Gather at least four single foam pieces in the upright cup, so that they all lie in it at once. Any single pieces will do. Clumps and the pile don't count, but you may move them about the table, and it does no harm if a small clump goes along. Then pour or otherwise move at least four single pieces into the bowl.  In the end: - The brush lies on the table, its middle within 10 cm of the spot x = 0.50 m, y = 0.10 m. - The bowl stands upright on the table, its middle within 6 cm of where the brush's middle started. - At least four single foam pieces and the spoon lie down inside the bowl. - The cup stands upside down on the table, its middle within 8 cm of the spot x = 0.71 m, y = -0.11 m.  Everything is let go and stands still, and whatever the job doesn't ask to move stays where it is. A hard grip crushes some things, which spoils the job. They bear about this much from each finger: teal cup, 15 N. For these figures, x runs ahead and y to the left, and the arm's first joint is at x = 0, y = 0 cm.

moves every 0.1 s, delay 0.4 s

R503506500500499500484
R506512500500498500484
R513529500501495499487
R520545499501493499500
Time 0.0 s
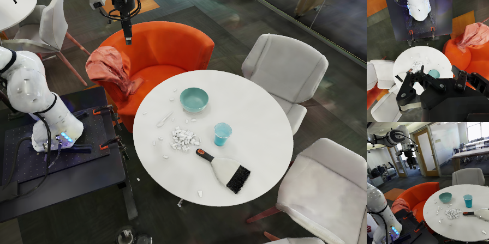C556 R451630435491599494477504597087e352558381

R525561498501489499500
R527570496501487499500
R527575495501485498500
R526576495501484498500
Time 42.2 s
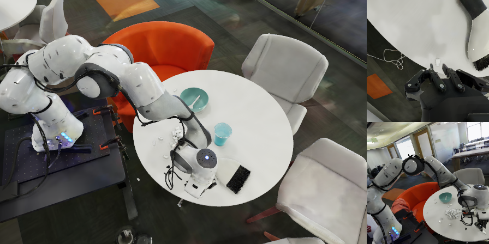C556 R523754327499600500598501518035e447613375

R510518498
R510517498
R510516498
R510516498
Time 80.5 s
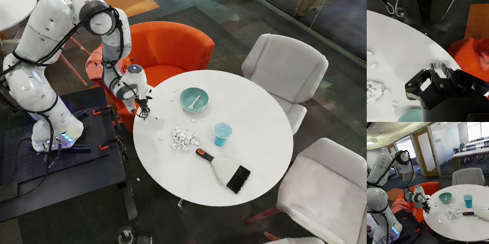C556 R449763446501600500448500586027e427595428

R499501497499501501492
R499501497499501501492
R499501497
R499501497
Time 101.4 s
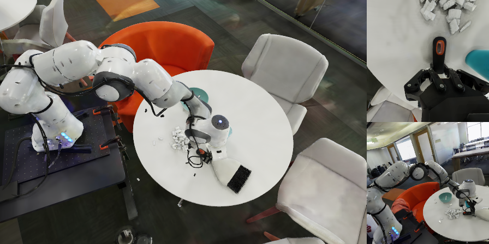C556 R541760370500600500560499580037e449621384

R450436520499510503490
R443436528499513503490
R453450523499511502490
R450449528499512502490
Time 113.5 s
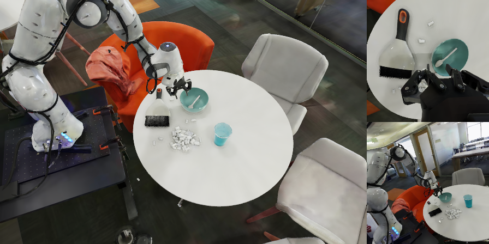C556 R504737456517598505595483527056e423588425

R500525503500501500493
R502526504
R504519504
R506516505
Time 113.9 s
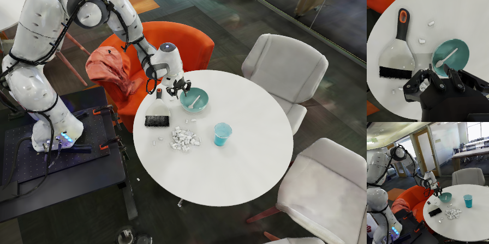C556 R503738456517598505595483528040e424589425

R506513505
R506512504
R506511504
R505510503
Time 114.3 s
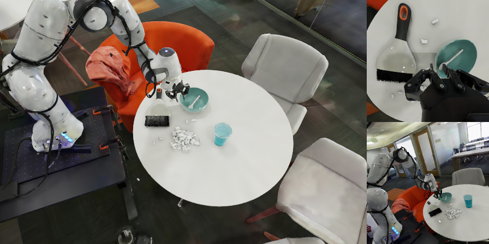C556 R502745456517599504594483528036e426593427

R505509504
R505508504
R505507504
R505506503
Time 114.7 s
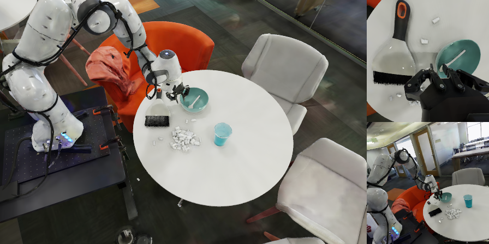C556 R502748456517599504594483529036e427596428

R504506503
R504505503
R504503503
R504502503
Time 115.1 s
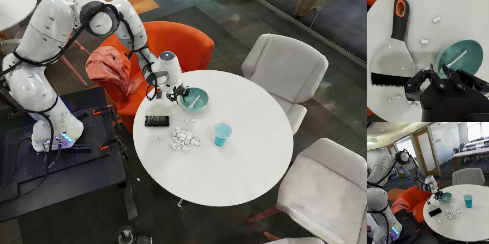C556 R502750457517599504594483529036e428598428

R504501503
R504501503
R504501503
R503501503
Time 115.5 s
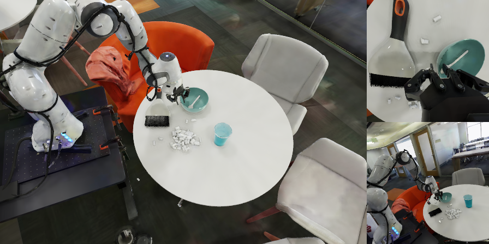C556 R502751456517599504594483529036e429598428

R502501502
R500501502
hold
hold
hold
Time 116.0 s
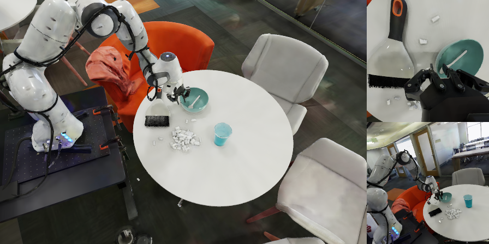C556 R503751457517598505594482528036e429599428

hold
R499500500499500501464
R499500500499500501464
R499500500499500501467
R498500499499500501477
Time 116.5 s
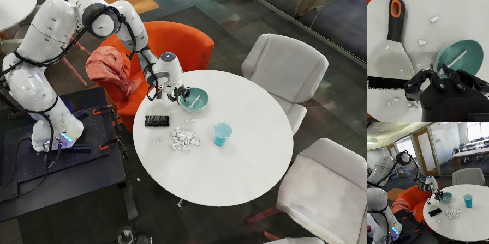C556 R504751457517598505595482527036e429599428

R498500499499500501487
hold
hold
hold
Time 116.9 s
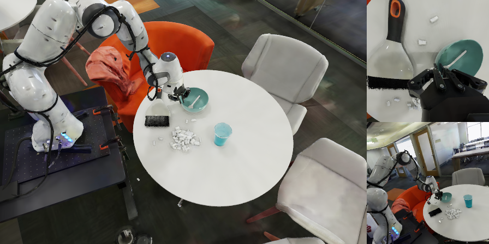C556 R504751458517598505595482527009e429599428

hold
hold
hold
hold
R498493498
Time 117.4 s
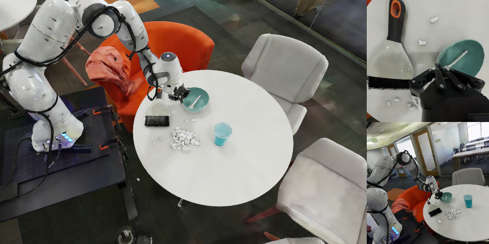C556 R504751458517598505595482527004e429599429

R498486497
R486476485
R474466474
R467462463
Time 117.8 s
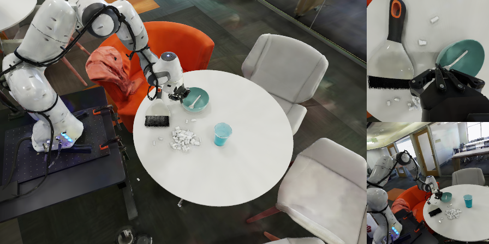C556 R503751458517598505595483527004e429599429

R465461458
R467461457502498498497
R476468466502497498497
R480471465502497497497
